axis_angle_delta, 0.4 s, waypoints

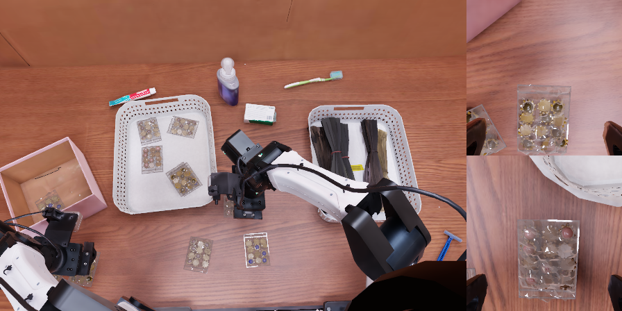R 277 31 61, -1 25 -97, 100 0 -1, 83. L 153 417 76, 25 -5 -97, -13 -99 2, 82. Camera 6 58 896, 42 -1 -91, -3 -100 0

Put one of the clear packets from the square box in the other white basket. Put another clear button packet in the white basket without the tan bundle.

right position: 0.0 0.0 0.0; rotation: -0.91 -0.24 -0.34 0.4; gripper: 8.4
left position: -0.6 0.0 -2.1; rotation: -0.76 0.44 -0.48 0.6; gripper: 8.2
